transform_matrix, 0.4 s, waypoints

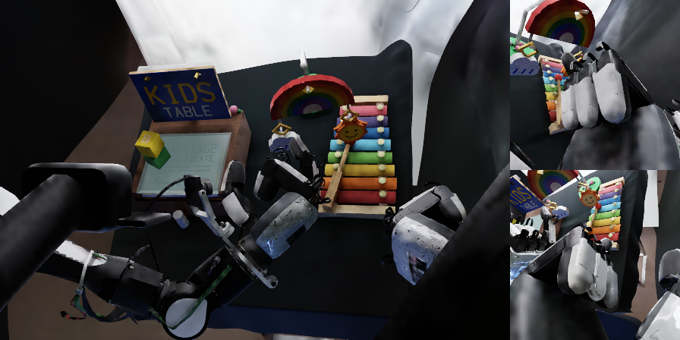R 325 -265 131, 79 -21 -57, -26 -97 0, 65, tips 10 112 77, 10 22 83, 17 73 10, 36 72 1, 51 71 -11. L 404 -18 142, 89 21 -41, 32 -93 20, 72, tips 37 -119 76, 34 -22 80, 22 -73 14, 35 -72 0, 48 -70 -14. Camera -5 -194 724, 53 26 -80, 14 -97 -22
right matrix: 0.550 -0.259 0.794 0.325 -0.148 -0.966 -0.213 -0.265 0.822 0.000 -0.569 0.131; gripper: 0.065; thumb: 0.010 0.112 0.077; index: 0.010 0.022 0.083; middle: 0.017 0.073 0.010; ring: 0.036 0.072 0.001; little: 0.051 0.071 -0.011
left matrix: 0.333 0.316 0.888 0.404 0.310 -0.927 0.213 -0.018 0.890 0.204 -0.407 0.142; gripper: 0.072; thumb: 0.037 -0.119 0.076; index: 0.034 -0.022 0.080; middle: 0.022 -0.073 0.014; ring: 0.035 -0.072 0.000; little: 0.048 -0.070 -0.014

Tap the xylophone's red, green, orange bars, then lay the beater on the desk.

right matrix: 0.561 -0.245 0.790 0.360 -0.151 -0.969 -0.194 -0.192 0.814 -0.010 -0.581 0.105; gripper: 0.053; thumb: 0.010 0.109 0.077; index: 0.010 0.024 0.083
left matrix: 0.379 0.445 0.811 0.354 0.365 -0.877 0.311 0.071 0.850 0.178 -0.495 0.146; gripper: 0.078; thumb: 0.037 -0.118 0.076
